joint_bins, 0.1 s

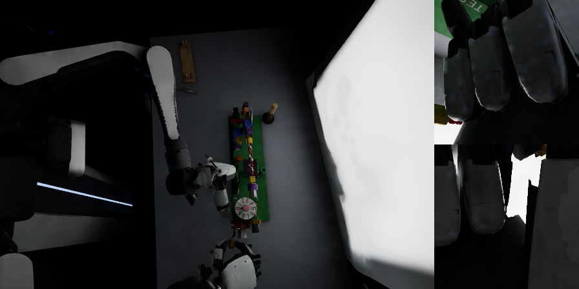R joints -64 -55 52 35 56 -47, 393 -198 67, 8 85 -51, -100 10 0, 15, tips 34 92 68, 35 50 73, 22 72 5, 35 72 -11, 51 70 -24. L joints 21 -105 68 -131 -87 77, 404 -75 53, 63 -71 -31, 43 66 -62, 85, tips 29 -128 75, 34 -16 79, 19 -71 12, 34 -70 -2, 41 -78 -26. Camera 358 -130 866, 3 29 -96, 99 -11 0

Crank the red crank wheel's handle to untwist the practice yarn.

128 130 126 128 128 128 0 128 128 128 128 128 128 128 128 128 128 128 128 128 128 128 128 128 128 128 128 128 244 128 128 128 128 128 128 128 128 128 128 128 128 128 128 128
